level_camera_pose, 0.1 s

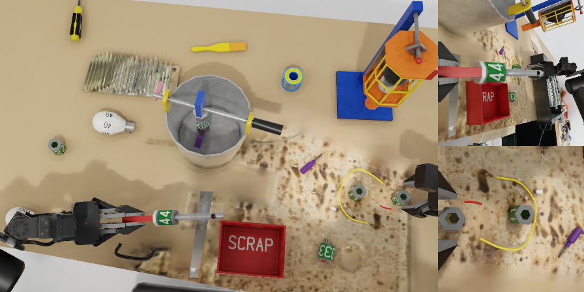R 417 1041 179, -42 90 8, 18 -1 98, 47. L -163 950 120, 92 37 12, 5 18 -98, 12. Camera 1087, 0 96 27, 100 0 0
R604760295458590508518499598047 L459738280592537512505518402012

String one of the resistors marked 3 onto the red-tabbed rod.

R602764295458590508518500598046 L459738280592537512505518402000
